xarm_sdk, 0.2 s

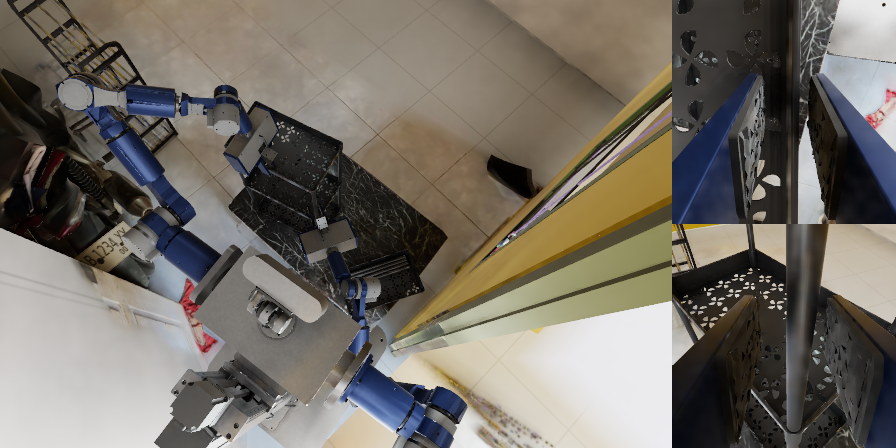R 328 178 401, 52 76 -40, 82 -57 0, 27. L 315 322 546, 2 -18 -98, -99 -12 1, 19. Camera -4 -144 1664, 25 18 -95, 58 -81 0
right.set_servo_cartesian([328.1, 177.6, 400.8, -179.6, -66.6, 54.9])
right.set_gripper_position(270)
left.set_servo_cartesian([314.6, 322.4, 546.2, 179.6, -10.2, -82.9])
left.set_gripper_position(184)

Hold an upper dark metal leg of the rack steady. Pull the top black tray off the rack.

right.set_servo_cartesian([329.7, 178.9, 399.9, -179.6, -66.7, 54.9])
right.set_gripper_position(255)
left.set_servo_cartesian([314.6, 322.3, 543.3, 179.6, -10.2, -82.7])
left.set_gripper_position(181)
